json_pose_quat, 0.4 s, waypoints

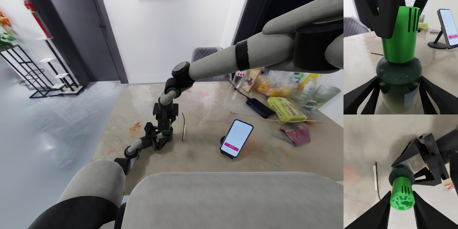R 414 82 130, 1 0 -100, 6 100 0, 37. L 411 85 47, 49 -87 -8, -87 -50 0, 62. Base. Camera 64 58 543, 70 0 -72, -1 -100 -1
{"right": {"position": [0.414, 0.082, 0.130], "rotation": [0.003, 0.029, 1.000, 0.002], "gripper": 0.037}, "left": {"position": [0.411, 0.085, 0.047], "rotation": [0.339, 0.637, -0.370, 0.586], "gripper": 0.062}, "base": [0.000, 0.000, 0.000]}

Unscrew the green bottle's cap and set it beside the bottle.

{"right": {"position": [0.413, 0.083, 0.138], "rotation": [0.002, -0.061, 0.998, -0.001], "gripper": 0.000}, "left": {"gripper": 0.021}}
